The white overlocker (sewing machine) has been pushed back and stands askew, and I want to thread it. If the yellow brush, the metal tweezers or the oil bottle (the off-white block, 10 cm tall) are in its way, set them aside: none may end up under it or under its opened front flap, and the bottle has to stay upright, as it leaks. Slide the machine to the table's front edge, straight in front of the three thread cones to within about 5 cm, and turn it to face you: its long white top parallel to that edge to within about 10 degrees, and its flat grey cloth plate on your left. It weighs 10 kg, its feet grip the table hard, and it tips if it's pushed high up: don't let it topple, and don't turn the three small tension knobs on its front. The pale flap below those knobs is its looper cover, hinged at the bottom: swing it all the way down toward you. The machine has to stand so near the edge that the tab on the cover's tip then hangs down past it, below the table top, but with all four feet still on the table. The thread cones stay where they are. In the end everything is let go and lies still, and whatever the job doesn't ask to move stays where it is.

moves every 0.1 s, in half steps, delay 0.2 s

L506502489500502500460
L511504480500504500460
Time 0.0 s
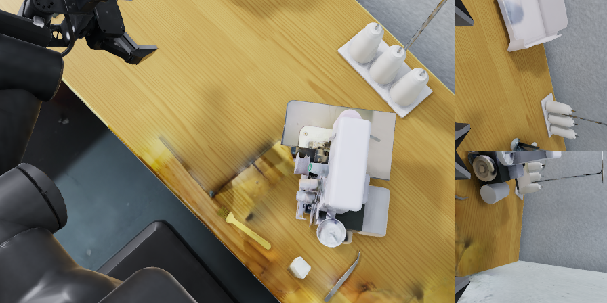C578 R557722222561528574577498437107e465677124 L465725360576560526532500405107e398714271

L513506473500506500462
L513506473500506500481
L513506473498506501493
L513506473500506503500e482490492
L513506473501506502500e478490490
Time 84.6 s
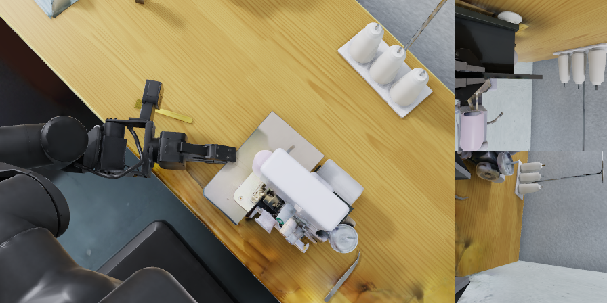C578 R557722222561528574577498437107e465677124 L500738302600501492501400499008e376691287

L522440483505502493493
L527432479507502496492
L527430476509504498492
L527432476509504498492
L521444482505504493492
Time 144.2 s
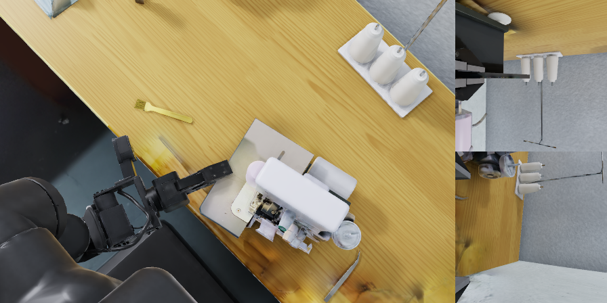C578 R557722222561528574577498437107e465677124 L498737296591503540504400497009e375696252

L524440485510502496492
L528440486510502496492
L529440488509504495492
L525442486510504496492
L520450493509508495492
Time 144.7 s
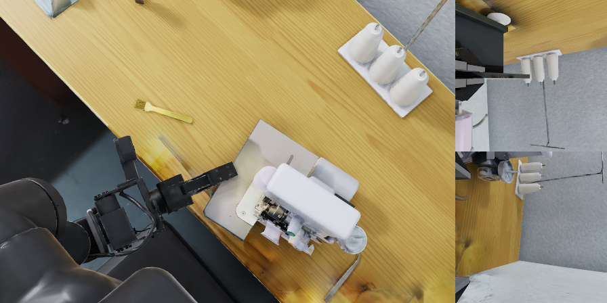C578 R557722222561528574577498437107e465677124 L500733294591508541512401492009e374695251

L516456500505512490492
L519460513505516490492
L521456521506518489492
L524452527508520488492
L544430536508532482490e502508591
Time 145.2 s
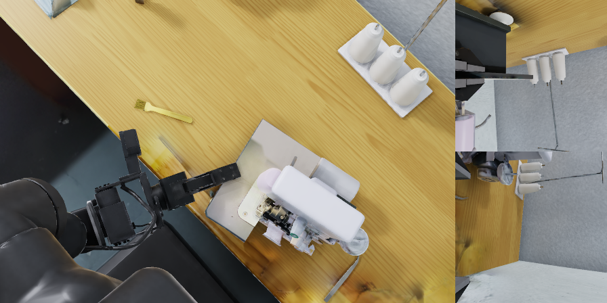C578 R557722222561528574577498437107e465677124 L500733294592512536517402491010e373694255

L562402531510538475487e503510601
L574402539509552474488e501508642
L586402550508568472488e500508686
L559408544520536480487e512508606
L564404524507540475489e514504602
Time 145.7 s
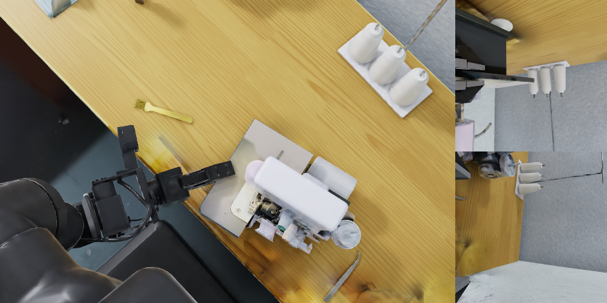C578 R557722222561528574577498437107e465677124 L499738298593516532519402494013e372693259

L573404532506552476489e519502635
L579406532505560475489e516500653
L554410538517536480488e519498601
L573406524503558476490e524494643
L582408521500566476491e526494661
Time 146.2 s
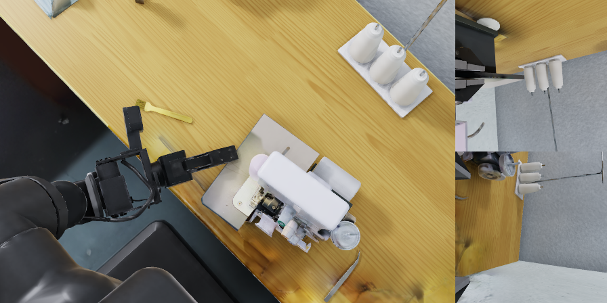C578 R557722222561528574577498437107e465677124 L499737303594515532519402489010e373694265

L592408529500578476491e530490696
L606412522497592476500e540490717
L607404513503592476500e539490707
L611398499505590475500e541492690
L500500500500500500500
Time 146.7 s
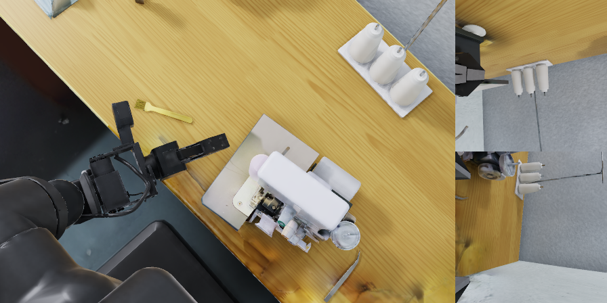C578 R557722222561528574577498437107e465677124 L497739307593516533518402494000e372693265

L500500500
L510484521505506496500
L499496508
hold
hold
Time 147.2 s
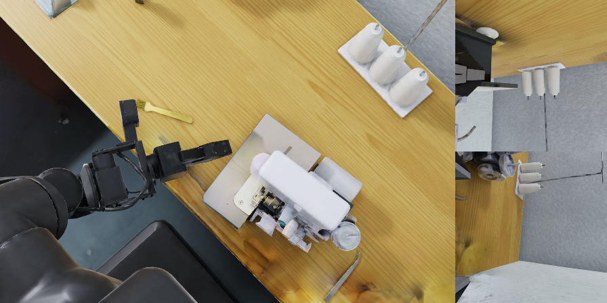C578 R557722222561528574577498437107e465677124 L497740306594516529517402498000e372693269

hold
L501498502502500499530
L500498500502500499530
L500498500500500500522
L500500500500500500506
hold
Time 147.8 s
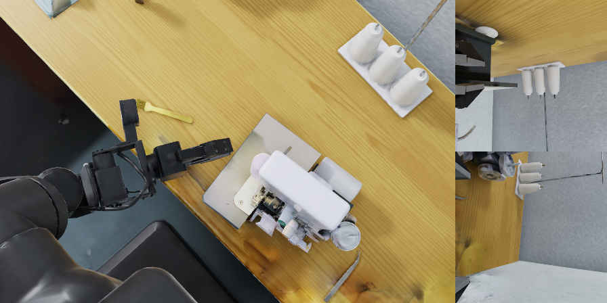C578 R557722222561528574577498437107e465677124 L497740306595515529517401497023e372693269

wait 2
L498498494500502497500
L495496488499504493500
L494500487498506494500
L494502490498506494500
L495500491499506493500
